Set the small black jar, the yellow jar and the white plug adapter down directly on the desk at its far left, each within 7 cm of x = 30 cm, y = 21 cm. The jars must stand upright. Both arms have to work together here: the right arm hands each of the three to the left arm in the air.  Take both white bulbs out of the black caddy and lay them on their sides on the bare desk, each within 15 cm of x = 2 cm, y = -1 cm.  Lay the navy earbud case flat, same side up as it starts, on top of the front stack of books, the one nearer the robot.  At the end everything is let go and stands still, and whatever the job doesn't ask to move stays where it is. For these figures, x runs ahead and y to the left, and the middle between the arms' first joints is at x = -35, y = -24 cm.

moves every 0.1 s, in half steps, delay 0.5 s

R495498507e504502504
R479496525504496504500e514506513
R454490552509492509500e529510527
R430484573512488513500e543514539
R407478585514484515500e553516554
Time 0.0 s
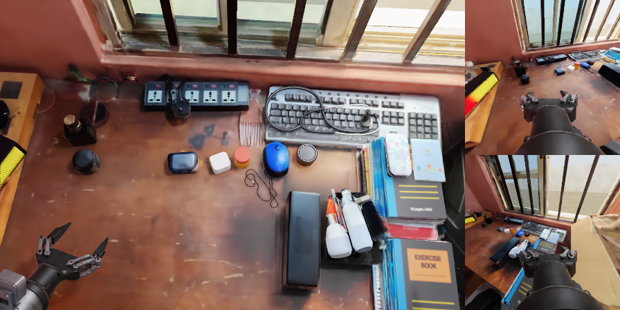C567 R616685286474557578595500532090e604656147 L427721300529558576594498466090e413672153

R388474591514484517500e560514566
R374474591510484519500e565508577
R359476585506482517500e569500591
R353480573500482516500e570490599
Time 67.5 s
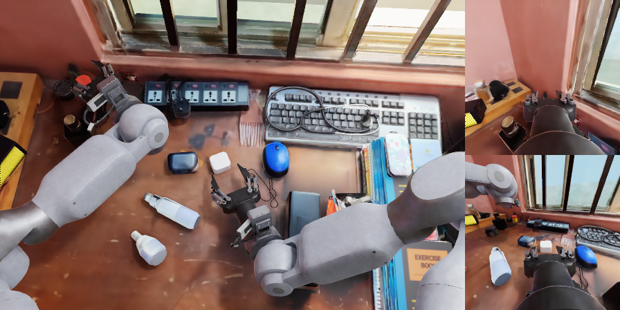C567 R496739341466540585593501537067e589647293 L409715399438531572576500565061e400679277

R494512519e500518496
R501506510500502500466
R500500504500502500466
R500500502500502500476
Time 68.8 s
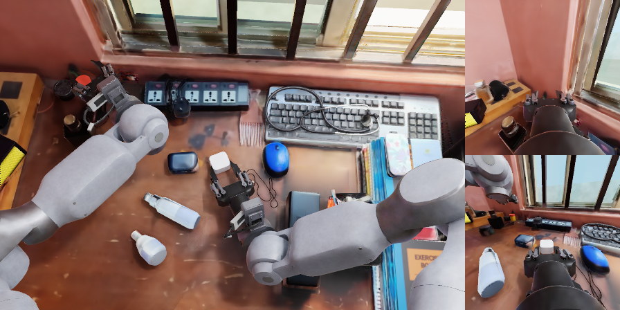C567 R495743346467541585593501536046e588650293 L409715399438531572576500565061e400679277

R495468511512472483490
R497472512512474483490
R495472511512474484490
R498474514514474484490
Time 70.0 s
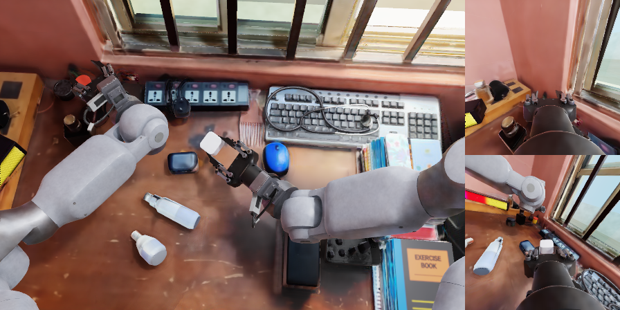C567 R490724351437537568556462573046e591622293 L409715399438531572576500565061e400679277

R499486510511484495490
R501492510
hold
hold
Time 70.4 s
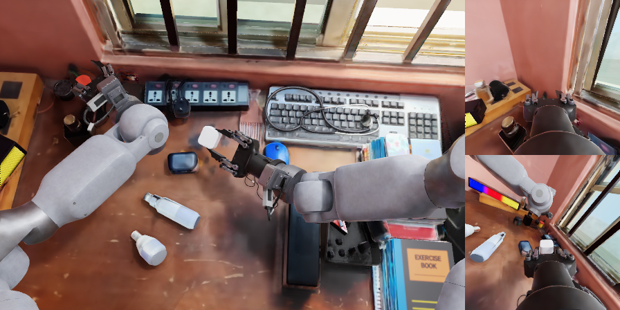C567 R489719354427534559538448577046e591617292 L409715399438531572576500565061e400679277

hold
hold
L510498499500504500500e496498496
L538494498494514497500e487494495
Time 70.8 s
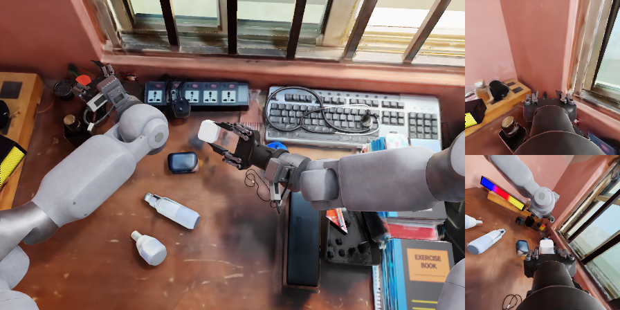C567 R489718355424533556532444576046e590616292 L409715399438531572576500565061e400679277

L576492493487528493500e479486492
L613484485483540492500e473480489
L645478465479550490500e466476488
L670476440477560491500e464474484
L683472410477566493500e461470480
L682474380475568495500e461470480
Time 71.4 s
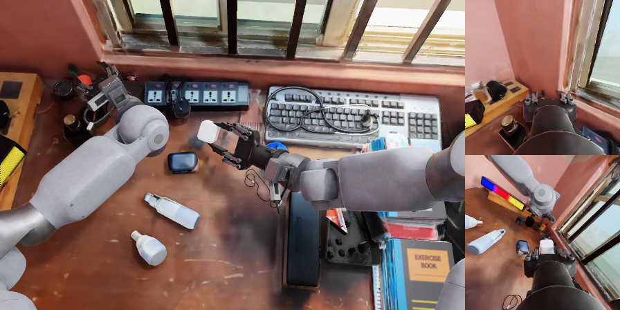C567 R489718355424533556532444576046e590616292 L415715398443535575580502560061e398678276

L671476358475568497500e463470478
L648478348480564498500e467472478
L618482354482556498500e471476479
L583488378486542500500e478482484
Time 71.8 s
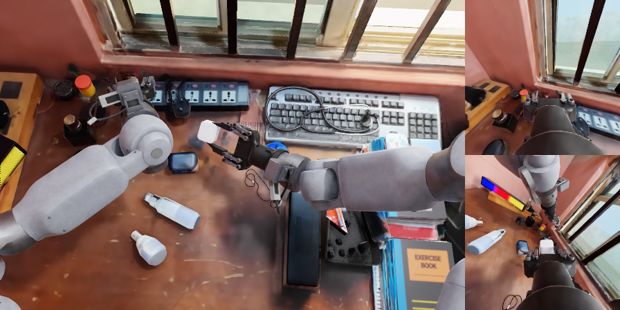C567 R489718355424533556532444576046e590616292 L445712389477552582597503525061e392673273

L546490424494526501500e487488491
L519496470498510500500e496494496
L503502492
hold
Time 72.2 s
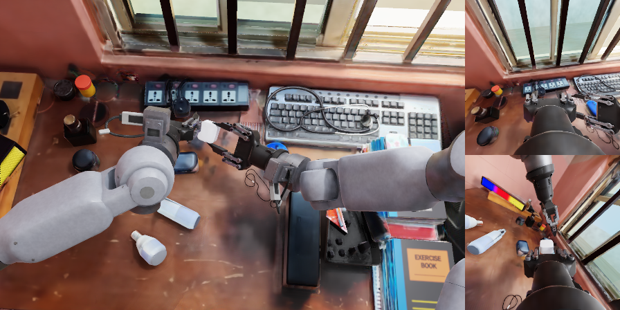C567 R489718355424533556532444576046e590616292 L481708357519567571596501473061e385668269

hold
hold
hold
hold
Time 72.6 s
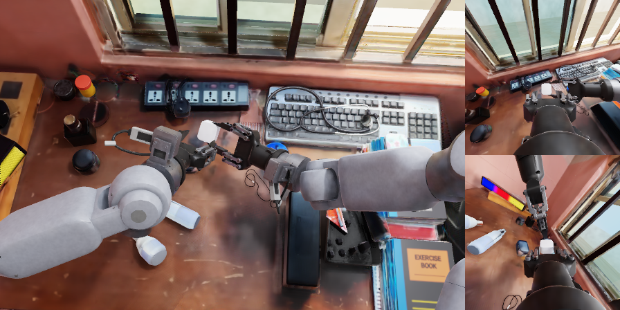C567 R489718355424533556532444576046e590616292 L486707348526569567593501463061e383666268

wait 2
L506514513
L511526523
L507530525e506486519
L504528520e502474520
L500518520
L500516516
L501510512
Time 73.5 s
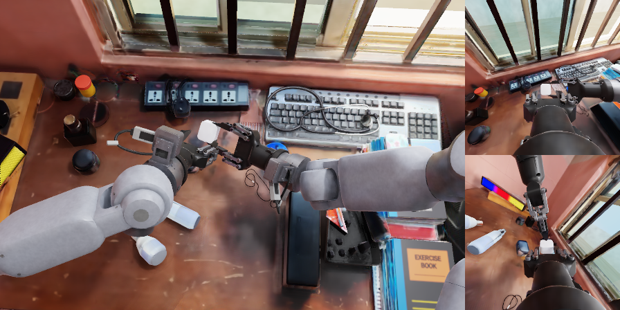C567 R489718355424533556532444576046e590616292 L487708349527569567593500463061e383666268

L499508510e499476512
L501508510e498470514
L497510512
L499512510
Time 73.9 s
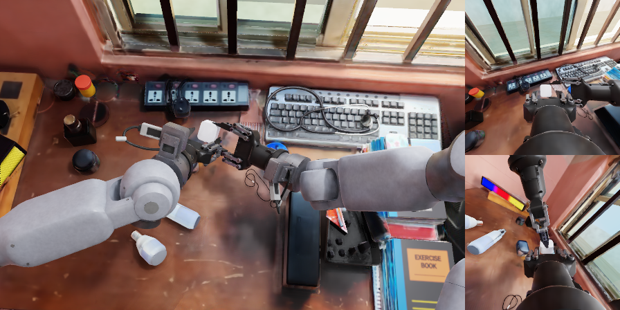C567 R489718355424533556532444576046e590616292 L489713353527569567593500463061e385663272

L501508510
L499504506500500500467e499486506
L498502502500500500467e496486504
L494502503500500500478
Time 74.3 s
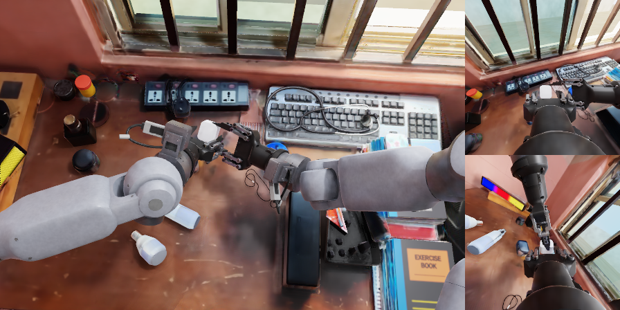C567 R489718355424533556532444576046e590616292 L490715354527569567593500463061e385661274

L502500500500500500488
L502500500500500500488
L502500500500500500488
hold
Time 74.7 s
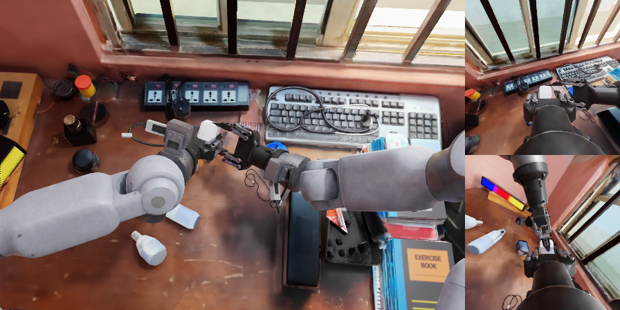C567 R489718355424533556531444576046e590616292 L490716356526569567593500463042e386660275

hold
hold
hold
R500500500500500500526
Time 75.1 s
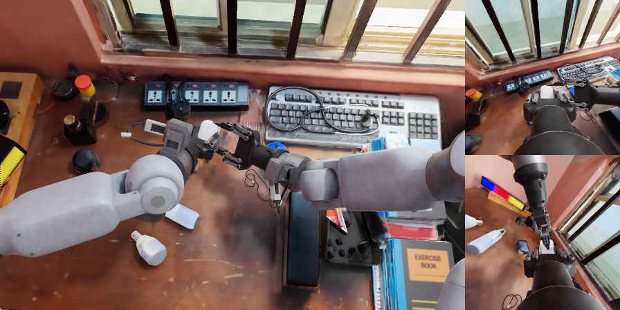C567 R489718355424533556531443576046e590616292 L490716356526569567593500463042e386659275

R500500500500500500526
R502502500500500500520
R502502500500502500506 L496500500
L496500500
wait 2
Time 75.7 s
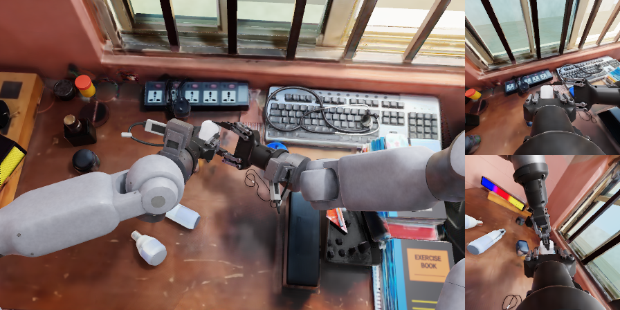C567 R489717355424533556532443576058e590616292 L490716356527569567593500463042e386659275

hold
hold
L497490494
L495480491
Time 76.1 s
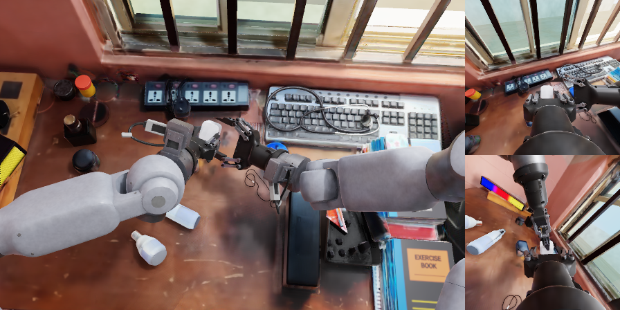C567 R489718355424532556532443576070e590616292 L490716356526569567593500463042e385659275

L497472490
L497472490e490472501
L497474490e490470501
L497482494
Re511506495 L498484498
Re513506494 L498484498
L498480500
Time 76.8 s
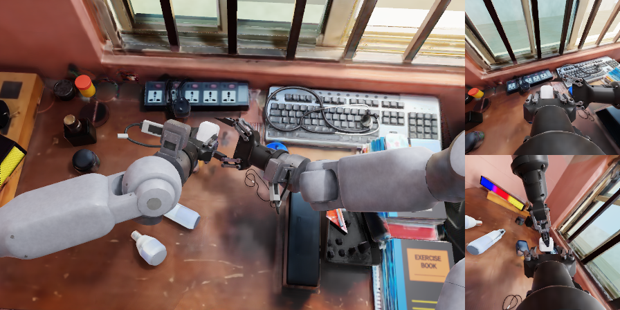C567 R489718355424532556532443576070e590616292 L489713353526570567593500463042e384658275

L498480500e494474505
L498482502e494470505
L498486502
L500488500
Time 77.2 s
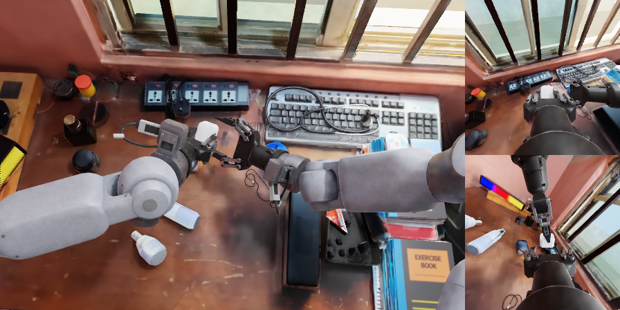C567 R489718355424532557532444576070e591616292 L488709352526570567593500463042e383653275

L498490500
L498488500
L498486500e496480500
L498486502e496476502
